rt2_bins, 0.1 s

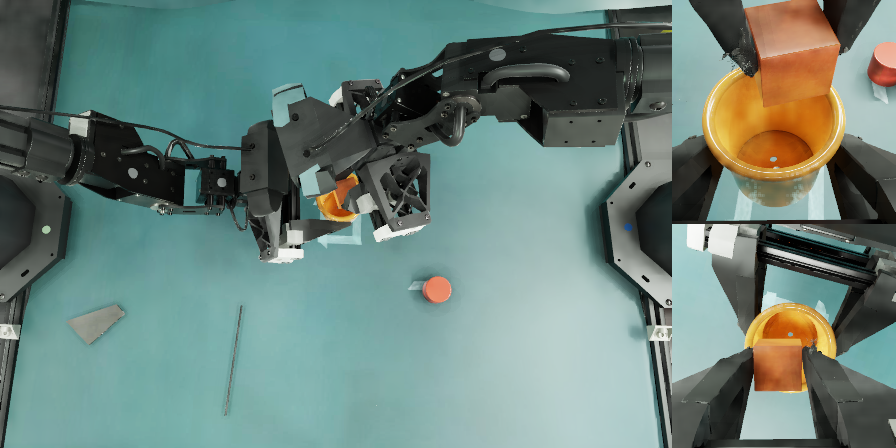R 14 -8 164, -14 38 -91, 95 31 -1, 24. L 20 -5 90, 4 -90 -44, -100 -5 1, 48. Camera -137 4 673, 22 -1 -98, 1 -100 1

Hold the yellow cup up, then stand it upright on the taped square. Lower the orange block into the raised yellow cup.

0 127 127 126 127 127 128 255 128 128 128 128 128 128 242
